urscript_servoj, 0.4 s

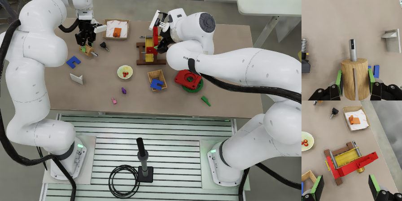R joints 45 -14 -7 -139 16 162 -49, 468 -41 215, 40 45 -80, 91 -32 27, 88. L joints -5 29 -2 -91 0 85 111, 513 349 52, -58 5 -81, -72 43 55, 52. Camera -204 -17 1076, 38 0 -92, 4 -100 1
servoj([0.7852, -0.2418, -0.1233, -2.4285, 0.2813, 2.8329, -0.8562]) # right
rq_move(0) # right
servoj([-0.0817, 0.5068, -0.0338, -1.5804, -0.0044, 1.4801, 1.9376]) # left
rq_move(105) # left

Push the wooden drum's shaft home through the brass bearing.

servoj([-0.0817, 0.4828, -0.0340, -1.5548, -0.0066, 1.4288, 1.9361]) # left
rq_move(223) # left
